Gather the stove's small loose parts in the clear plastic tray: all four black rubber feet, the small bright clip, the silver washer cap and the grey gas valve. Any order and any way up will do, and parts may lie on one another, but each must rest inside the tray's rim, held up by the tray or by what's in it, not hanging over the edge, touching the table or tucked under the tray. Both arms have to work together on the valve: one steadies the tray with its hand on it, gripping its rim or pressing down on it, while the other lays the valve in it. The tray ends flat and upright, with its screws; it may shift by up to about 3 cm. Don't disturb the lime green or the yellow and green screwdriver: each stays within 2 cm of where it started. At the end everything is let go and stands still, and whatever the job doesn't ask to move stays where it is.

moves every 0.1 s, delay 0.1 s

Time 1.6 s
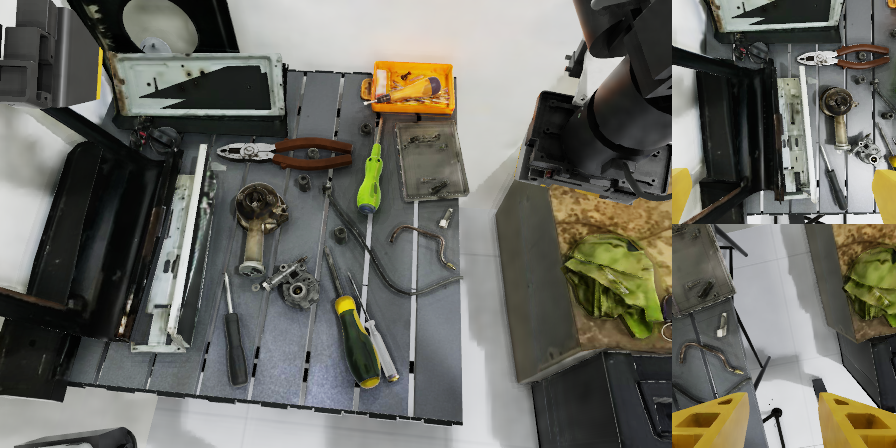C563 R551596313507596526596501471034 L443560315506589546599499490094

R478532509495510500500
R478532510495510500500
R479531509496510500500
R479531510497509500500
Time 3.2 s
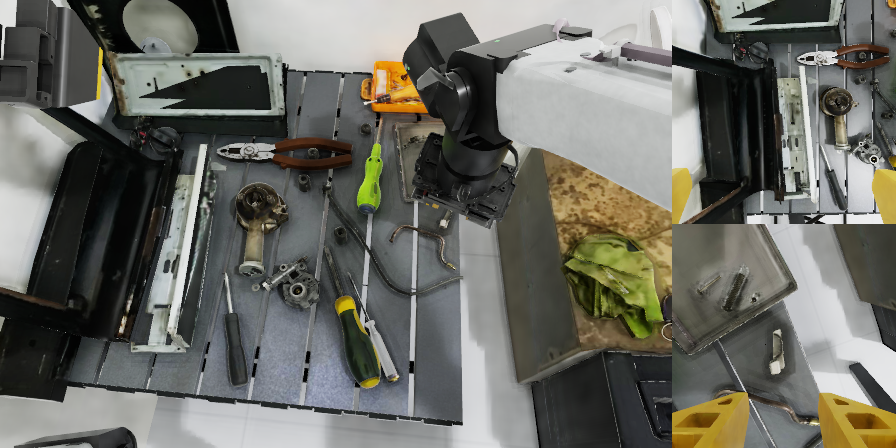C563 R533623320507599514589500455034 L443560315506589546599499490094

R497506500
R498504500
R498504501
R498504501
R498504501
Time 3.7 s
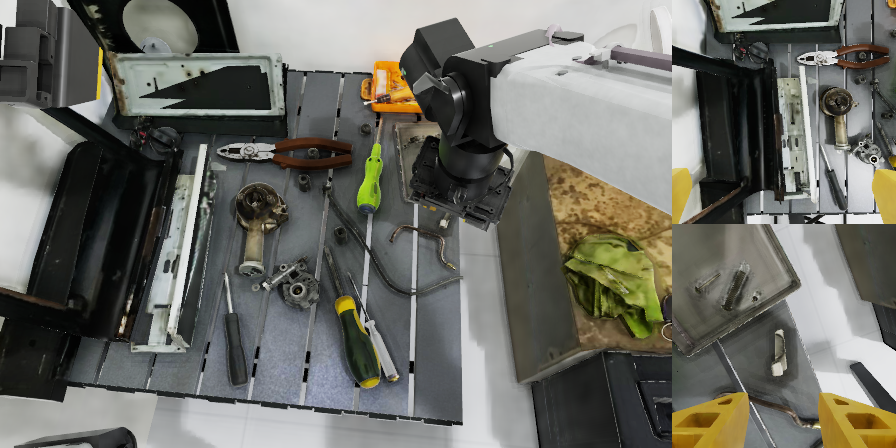C563 R533625320507599514589500455034 L443560315506589546599499490094

R499503500
hold
hold
hold
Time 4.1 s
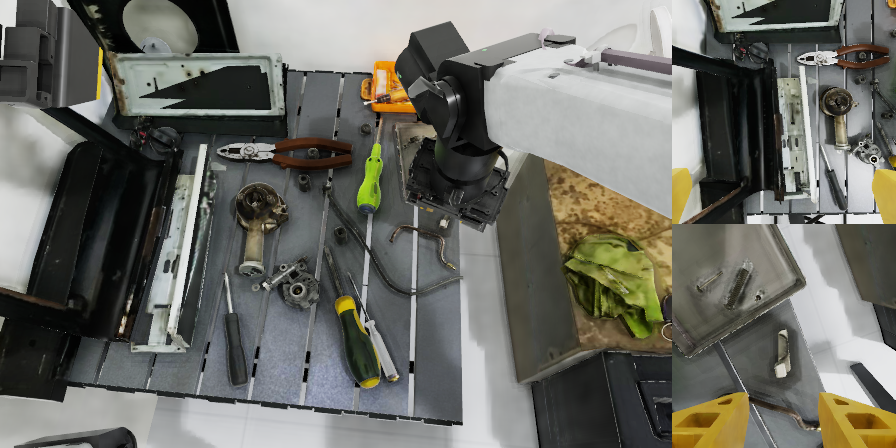C563 R532626320508599514589499455034 L443560315506589546599499490094

hold
hold
hold
R500507501
R499512502
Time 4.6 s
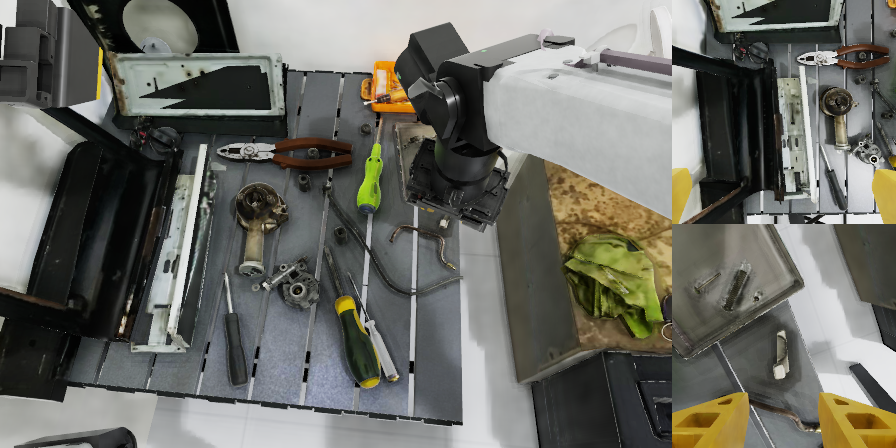C563 R532626321508599514589499455034 L443560315506589546599499490094

R500515501
R500510499
R501507499
R500506500
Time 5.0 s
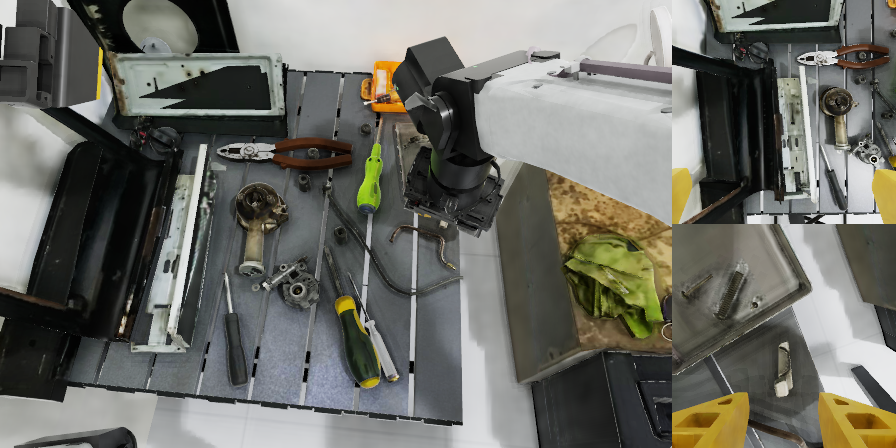C563 R532630321508599514589499455034 L443560315506589546599499490094

R500508500
R500509500
R501509499
R500507500
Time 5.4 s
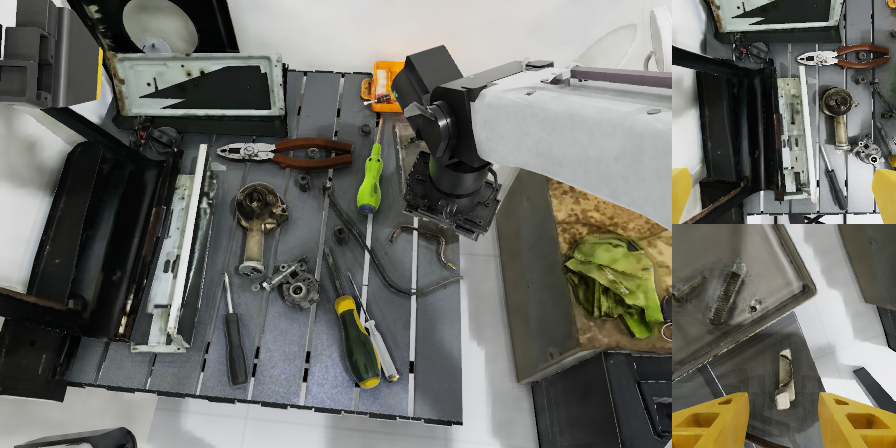C563 R532633321508599514589499455034 L443560315506589546599499490094

R501504499
hold
hold
hold
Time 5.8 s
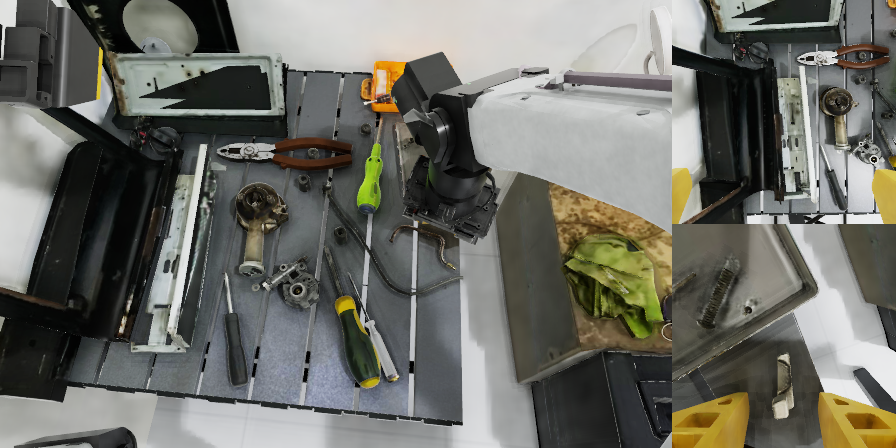C563 R532634321508599514589499455034 L443560315506589546599499490094

hold
R500499501501500500466
R500499501501500500467
R500499500500500500489
R500499500500500500492
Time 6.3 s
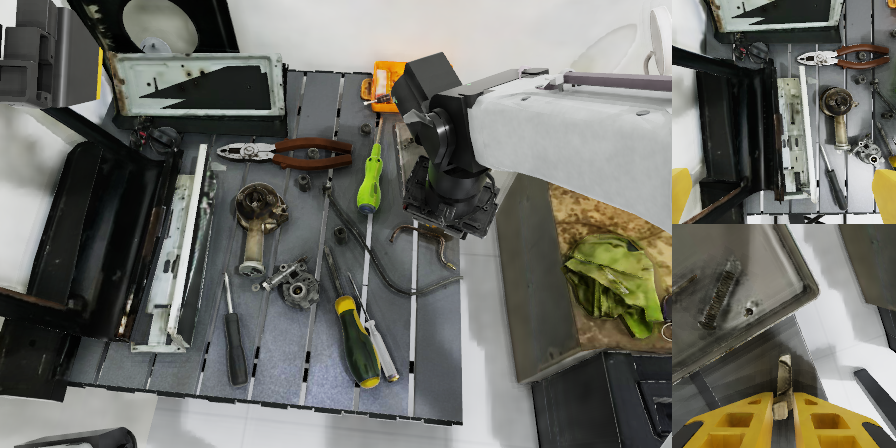C563 R532634321508599514589499455009 L443560315506589546599499490094

R500499500500500500492
R500499500500500500492
R499494503502500500492
R498489506503500501492
R498479506503500501492
R498469505503500501492
R496456510504500502492
R494445517507500503492
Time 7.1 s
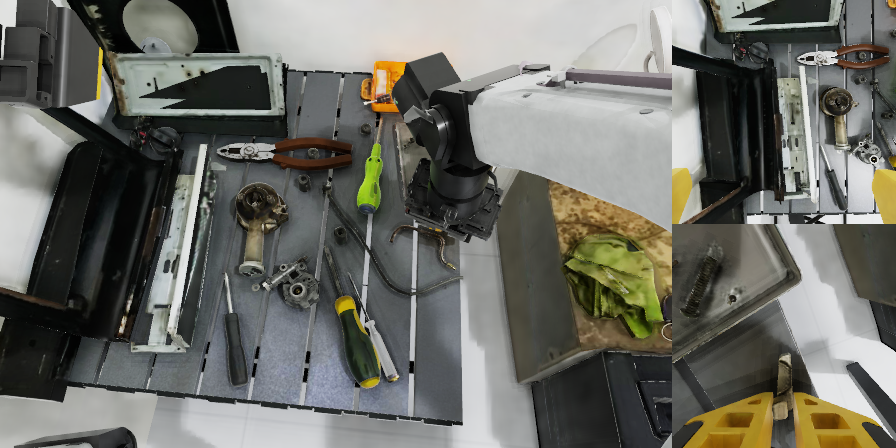C563 R533633319510599510589495455009 L443560315506589546599499490094

R492452522508495503492
R492465522506490503492
R493477519504483502492
R494482519503478502492
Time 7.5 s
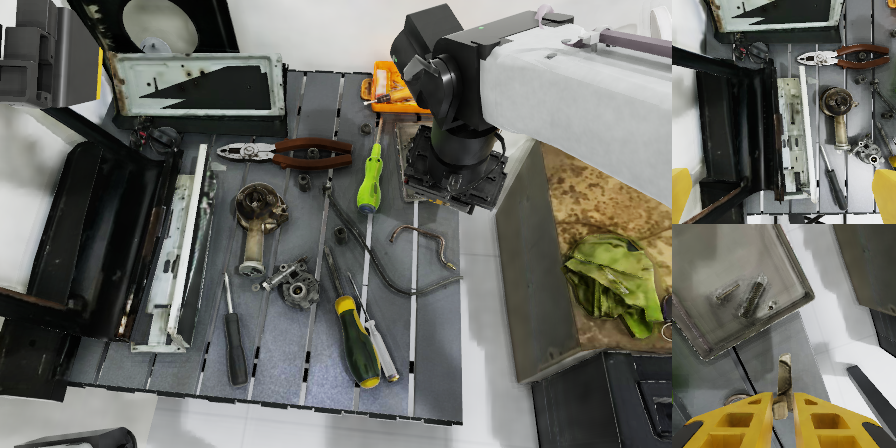C563 R531622323509599514591498459009 L443560315506589546599499490094

R493487521502474502492
R492490522501473502492
R494494523500472501492
R495495523500472501492
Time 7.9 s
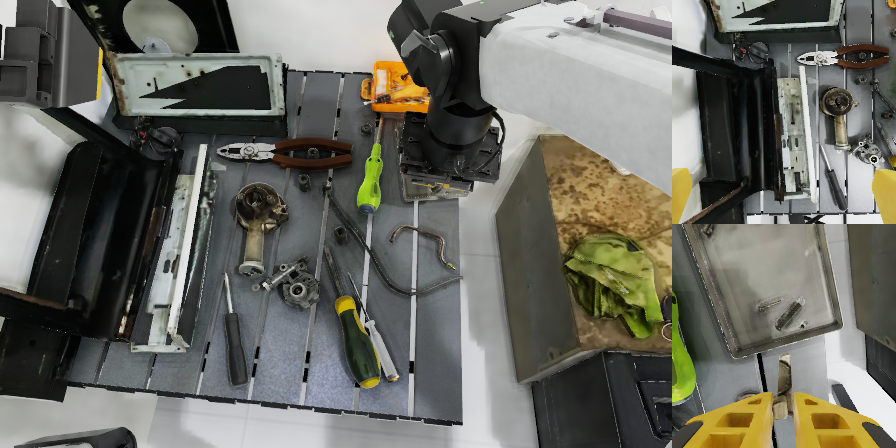C563 R529619328505598517598498482009 L443560315506589546599499490094

R494495524500472502492
R494494524500471502492
R494494524500471502492
R494495524500471502492
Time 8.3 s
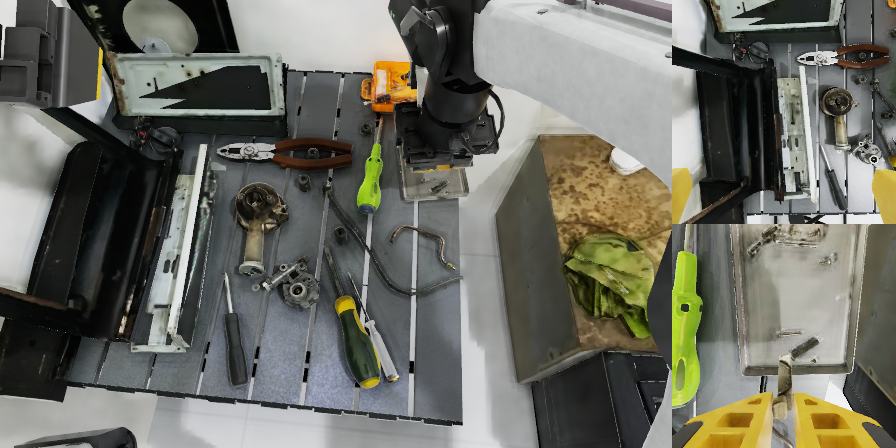C563 R528620334502599517600498505009 L443560315506589546599499490094

R494496523501471502492
R494497522501471503492
R494499519500471503492
R495500518500471503492
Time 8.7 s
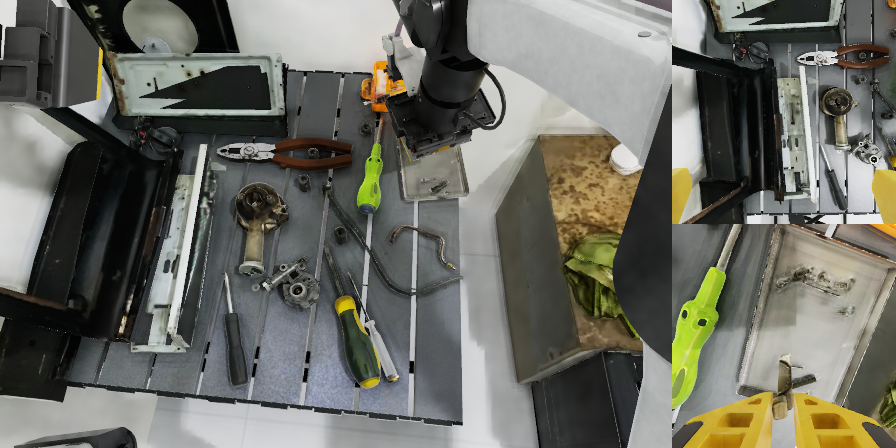C563 R526620340497599516593497535009 L443560315506589546599499490094

R495507516500479503492
R495513516501486503492
R497510513501493503492
R498510510501496504492
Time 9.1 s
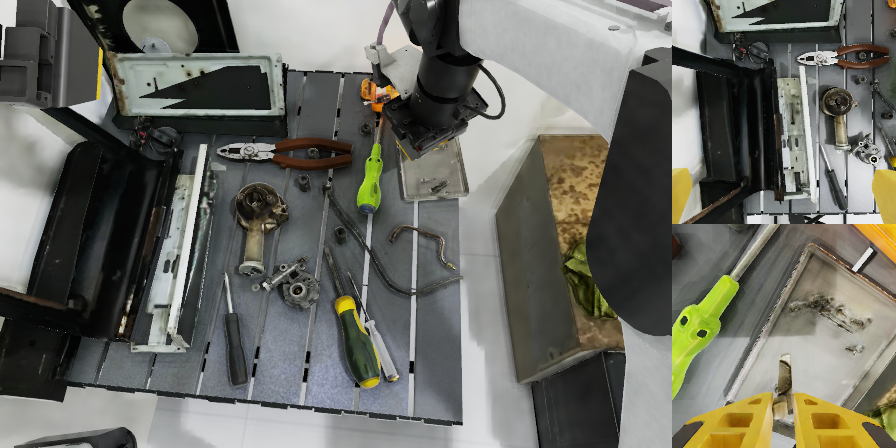C563 R525624343495599513585497553009 L443560315506589546599499490094

R499508508501498504492
R499511505500499504492
R501515501498499503492
R502516498497500503492
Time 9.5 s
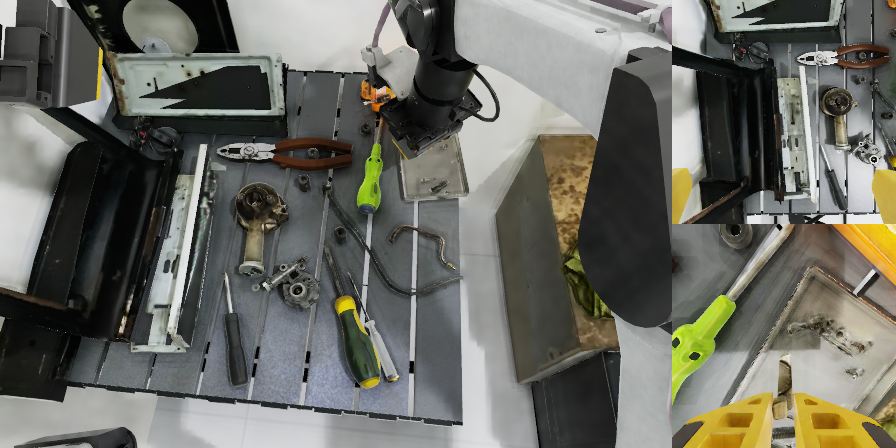C563 R524627346494599516584496555009 L443560315506589546599499490094

R502515498498500503492
R502513499498500503492
R502513499498500503492
R502512500498500503492
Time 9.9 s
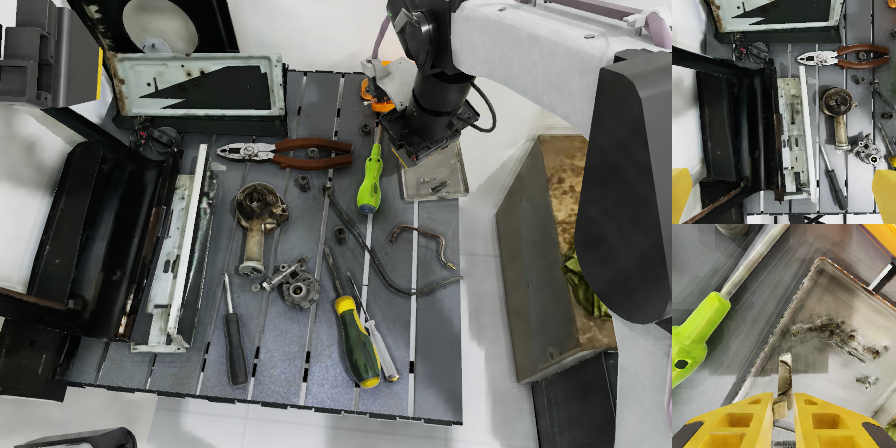C563 R524630345494599515583497555009 L443560315506589546599499490094

R502510499497500502492
R502508499497500502492
R502505500498500503492
R502503500499500503492
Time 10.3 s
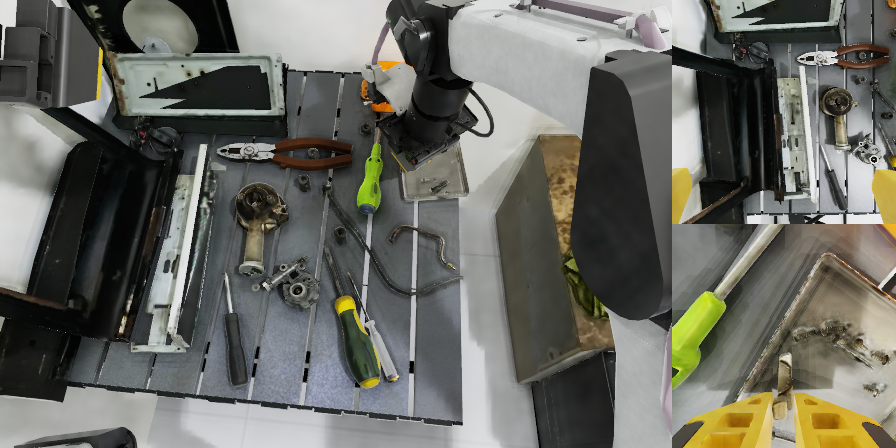C563 R524632345494599515583497555009 L443560315506589546599499490094

R502503500499500503492
R502503500499500503492
R501502501
hold
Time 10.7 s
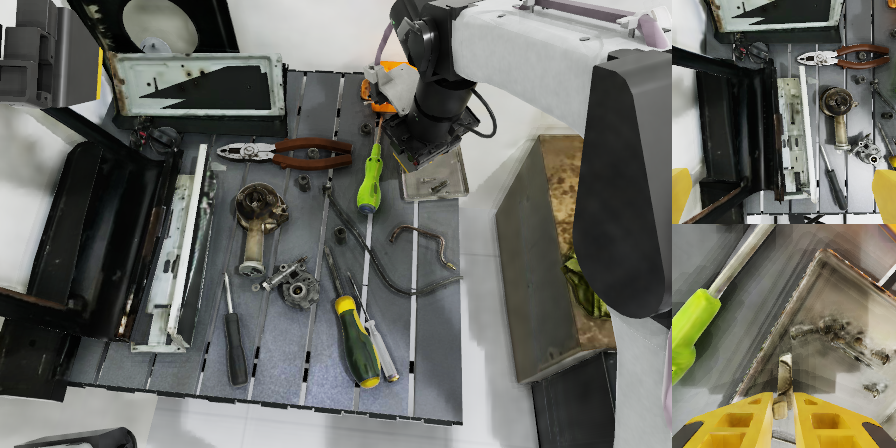C563 R525632345493599514584498555009 L443560315506589546599499490094

hold
hold
hold
hold
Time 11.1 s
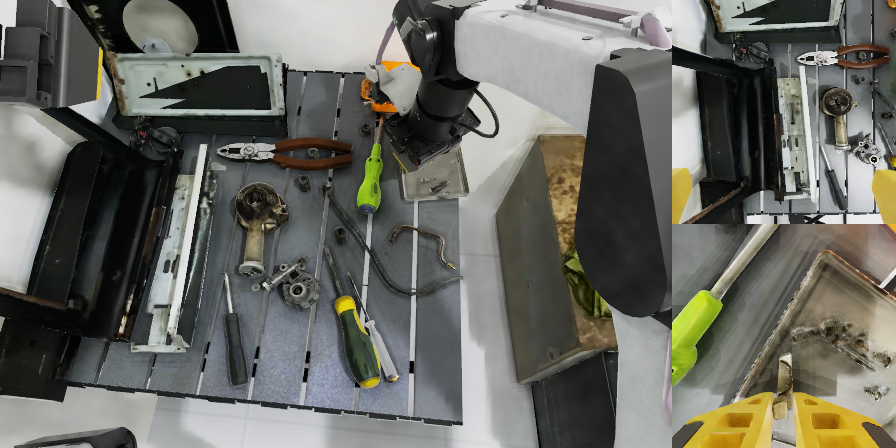C563 R524633345491599514583500555009 L443560315506589546599499490094

hold
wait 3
R501499500500500500514
R501499500500500500510
R500493503501500500507
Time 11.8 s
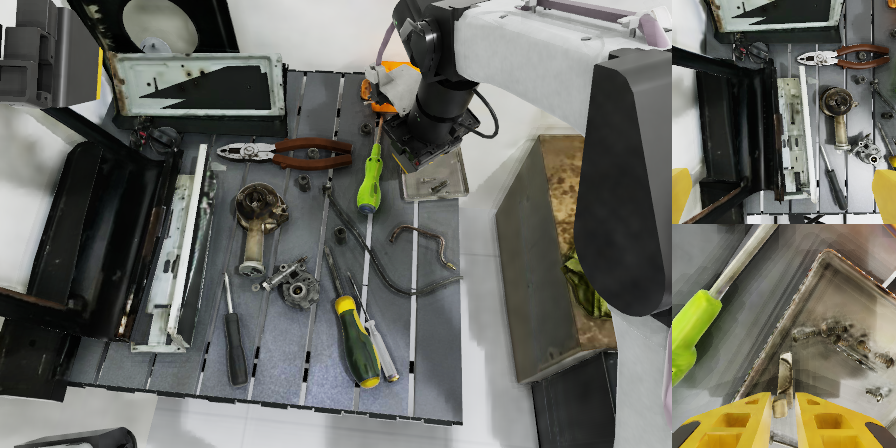C563 R524633345491599514583500555015 L443560315506589546599499490094

R499487506503500500500
R499477506
R499466506
R495459510503500501500
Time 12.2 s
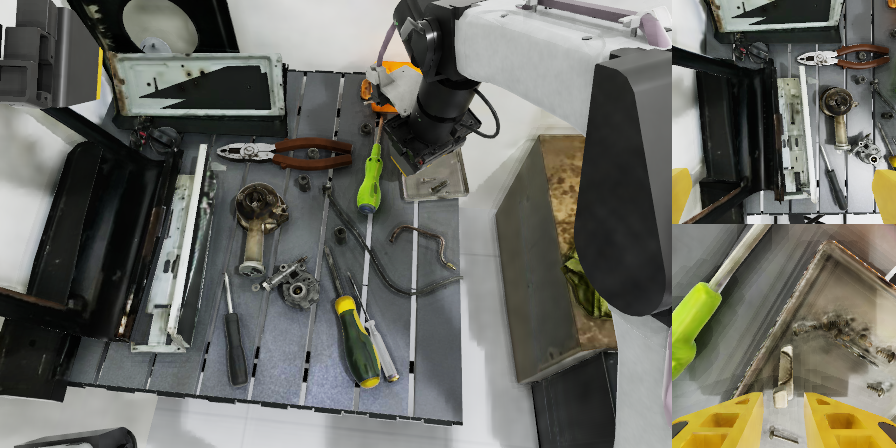C563 R525632344492599512583501555019 L443560315506589546599499490094

R491455515505500501500
R487461519507493501500
R483471518508485500500
R479483518508479499500
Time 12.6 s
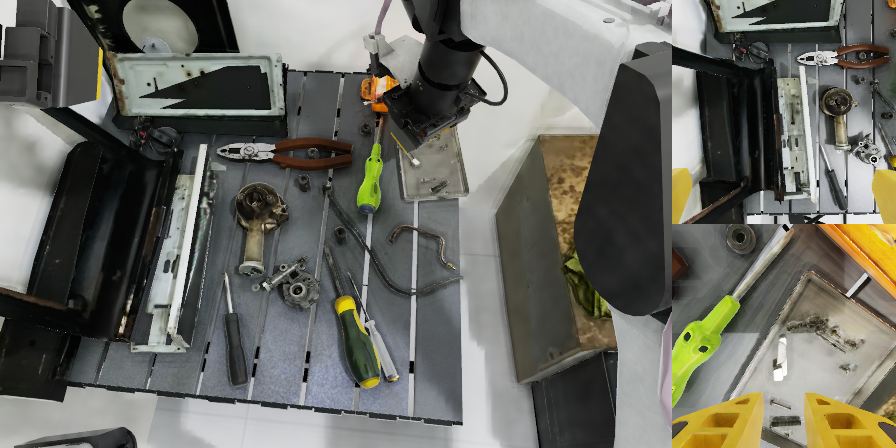C563 R524622347491599514582499557019 L443560315506589546599499490094

R475490517508476498500
R471493517508474498505
R470493517508473498505
R472494518508473499500
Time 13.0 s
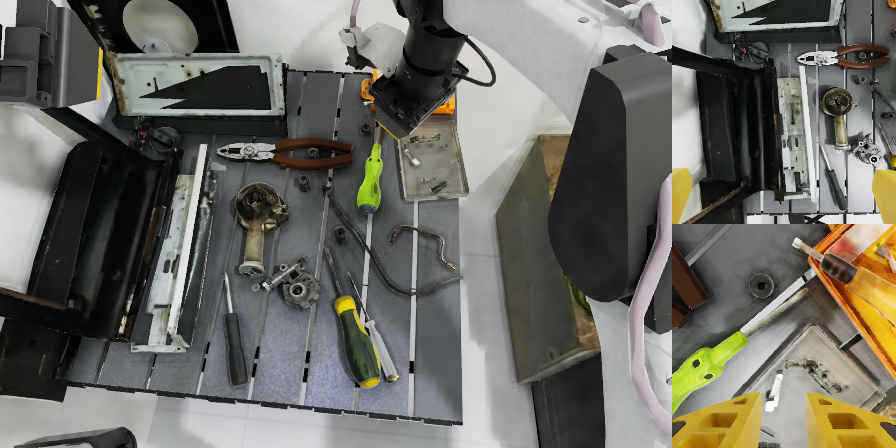C563 R519621353489598518568494573022 L443560315506589546599499490094

R474495516508475499500
R479495510506481499500
R481497507504487500500
R482497507504491501500
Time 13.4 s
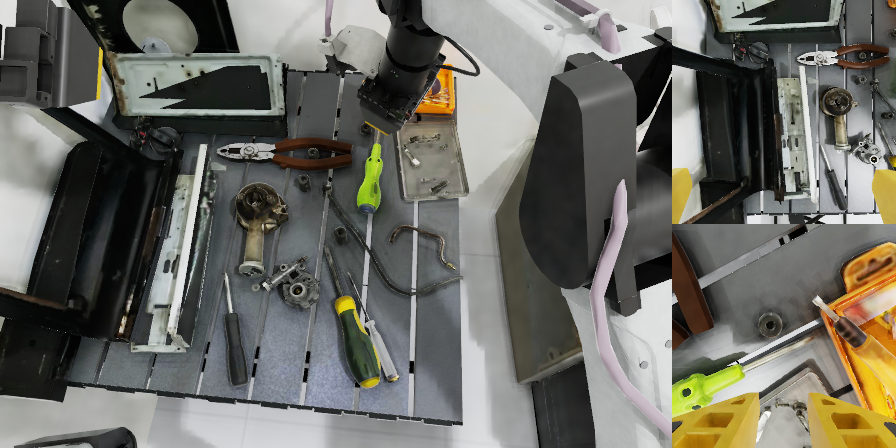C563 R514623357487597520552490585023 L443560315506589546599499490094

R482498506503493501500
R483498506503494501500
R483498506503495501500
R483497506503495502500
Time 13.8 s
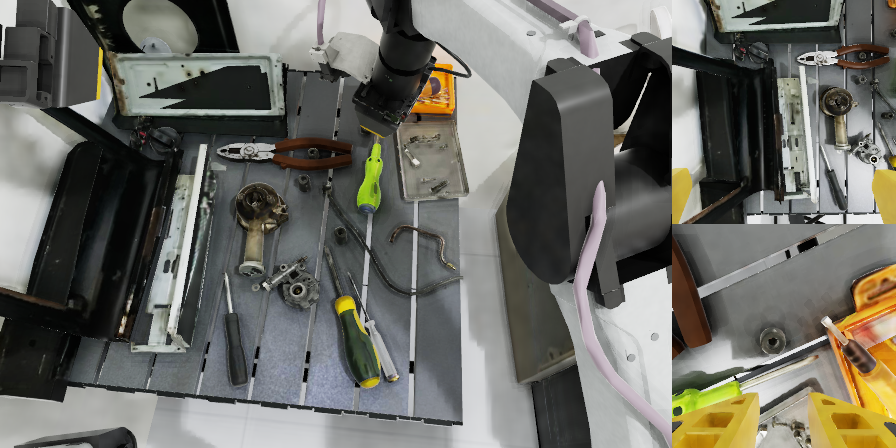C563 R513626358487597519547489588023 L443560315506589546599499490094

R483497506504495502500
R484495506504496502500
R486493503503497501500
R487493502502497501500
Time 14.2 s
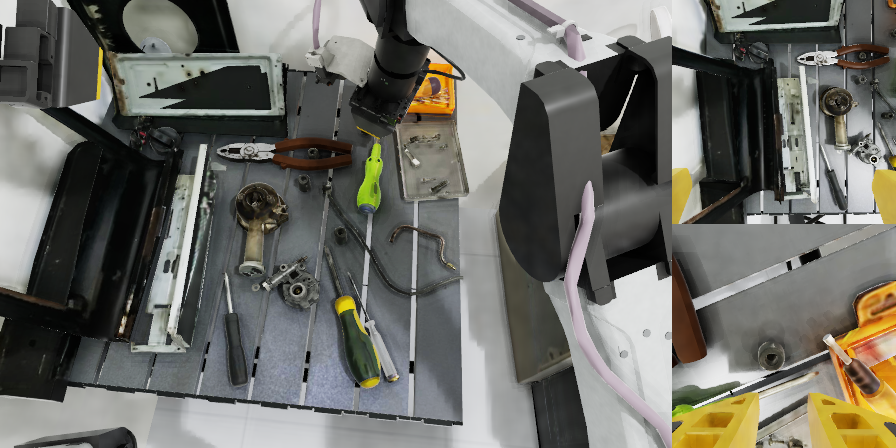C563 R512628359486597520545488588023 L443560315506589546599499490094

R488492503502497501500
R488491503503498502500
R489491501502498501500
R490492500
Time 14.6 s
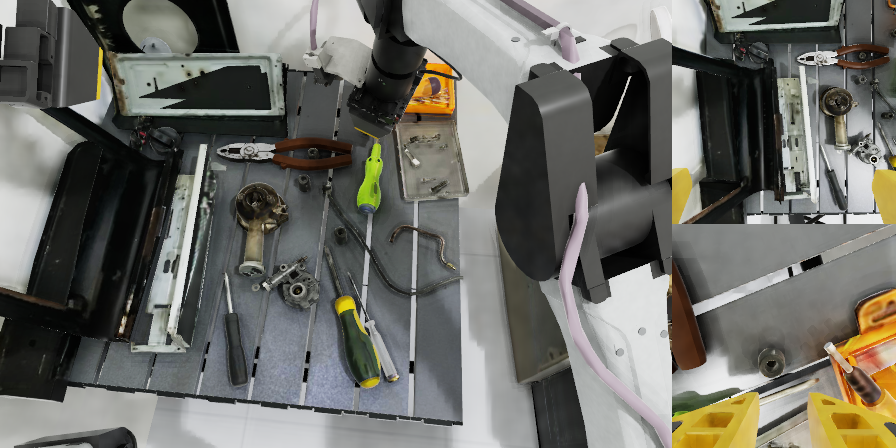C563 R510628359486597520544488589023 L443560315506589546599499490094

R493492501
R498496501
R501500499
hold
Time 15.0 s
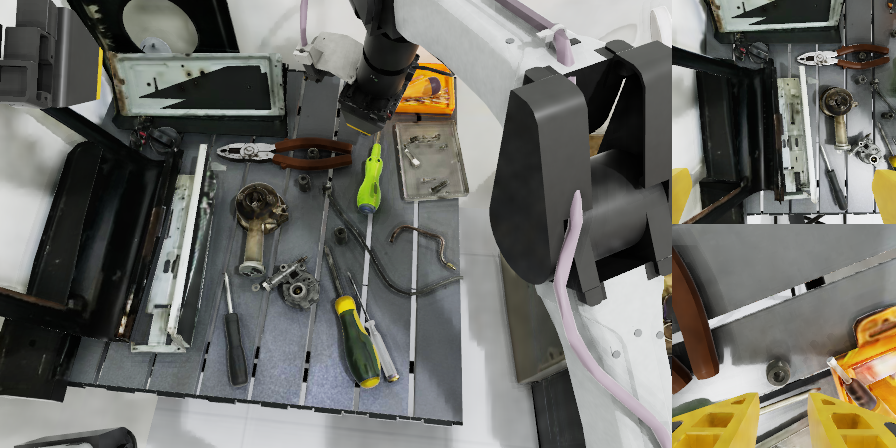C563 R508626360485597521543487589023 L443560315506589546599499490094

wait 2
R500506499
R500511498
R499515497
R500516494
R500513495
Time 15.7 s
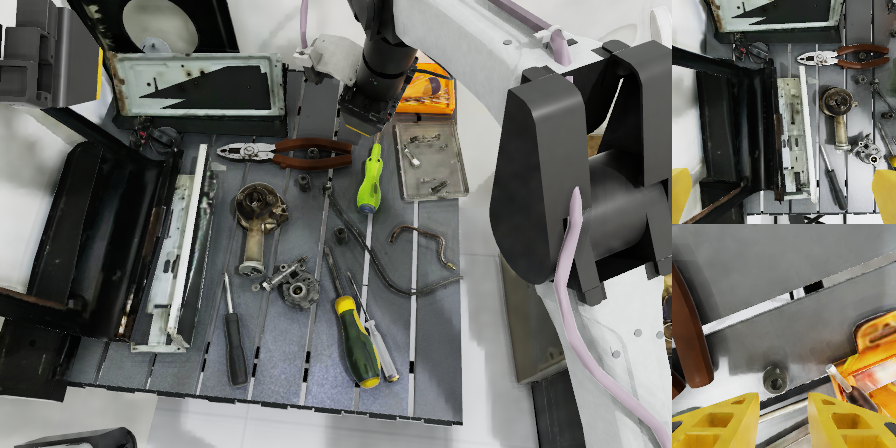C563 R508628360485596522543486589023 L443560315506589546599499490094

R500513496
R500515495
R500517494
R500517494
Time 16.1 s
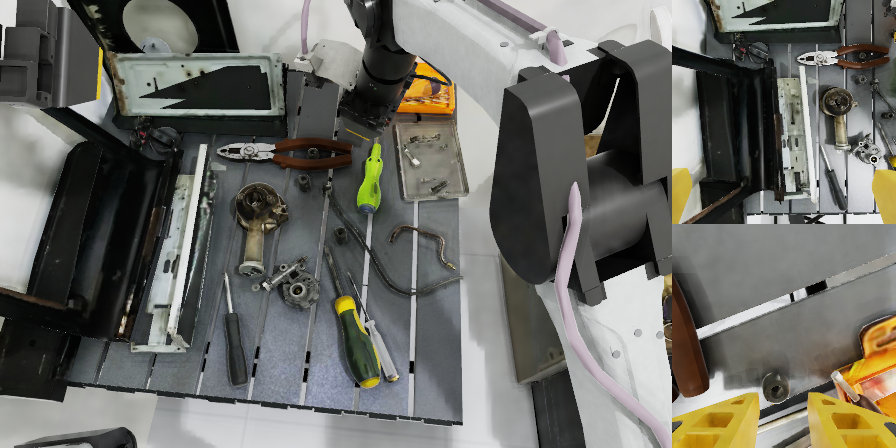C563 R508630360484596523543486589023 L443560315506589546599499490094

R500514495
R500512494
R500511494
R500511494
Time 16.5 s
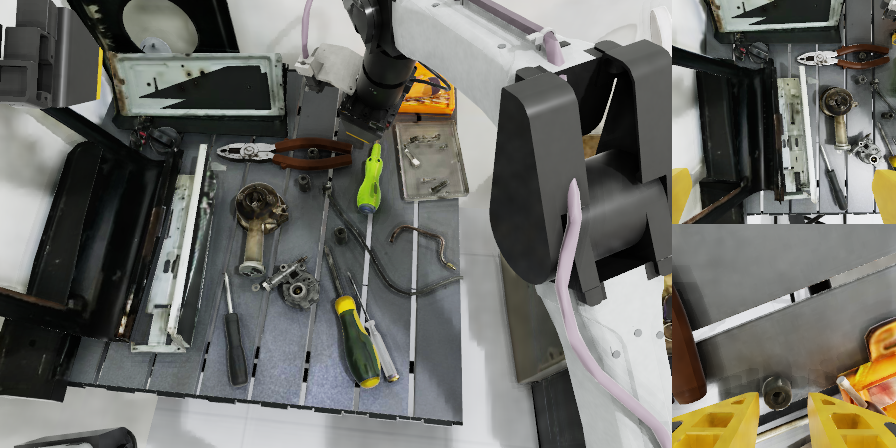C563 R508631360484596523543486589023 L443560315506589546599499490094

R500510495
R500510495
R500508496
R500506497
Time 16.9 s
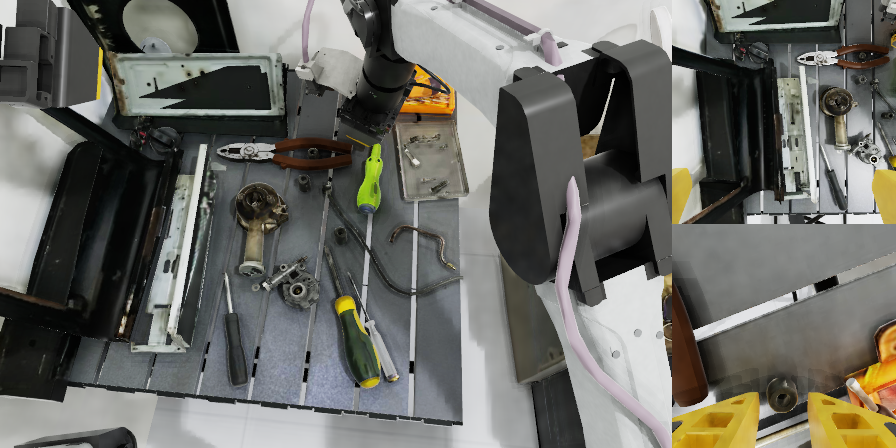C563 R508633360485596522543487589023 L443560315506589546599499490094

R500504498
R500502499
hold
hold
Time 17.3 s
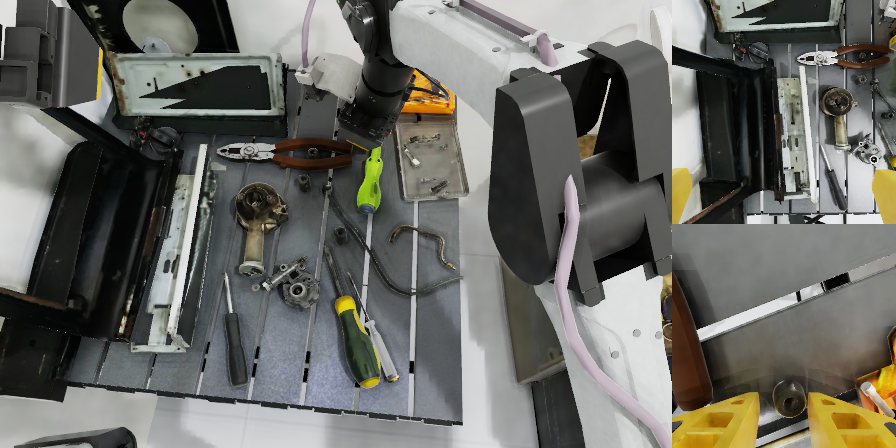C563 R508634359485597521543487590023 L443560315506589546599499490094

hold
R500500501500500500485
R500500500501500500485
R500500501501500501493
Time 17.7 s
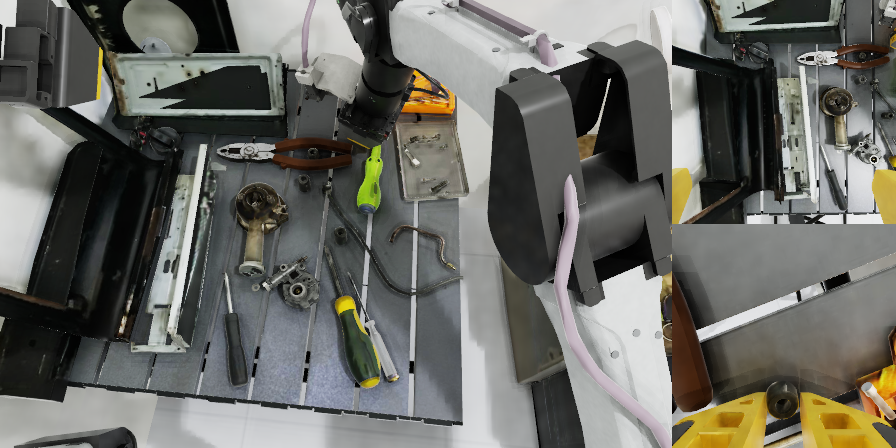C563 R508634359485597521543487589015 L443560315506589546599499490094

R500500500500500500494
R500499500500500500494
R500499500500500500494
R499493503502500501490
R499486505503500501490
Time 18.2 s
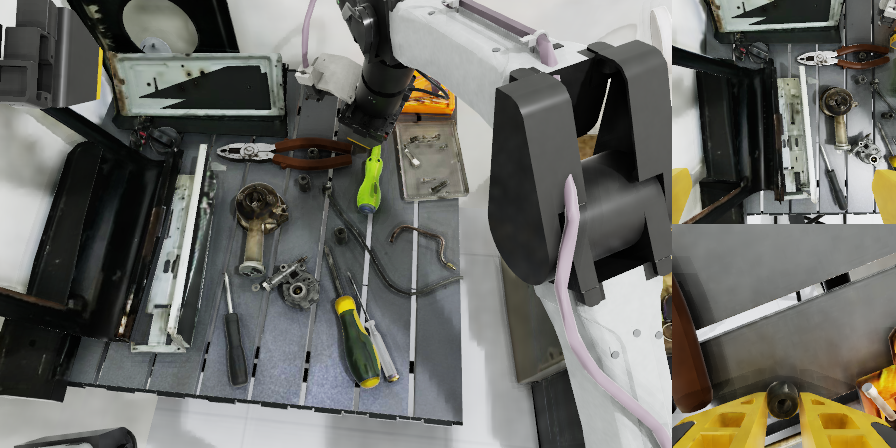C563 R508634359485597521543487589015 L443560315506589546599499490094

R499477505501499502490
R499467504498499504490
R500461503495498506490
R502462503493497507490
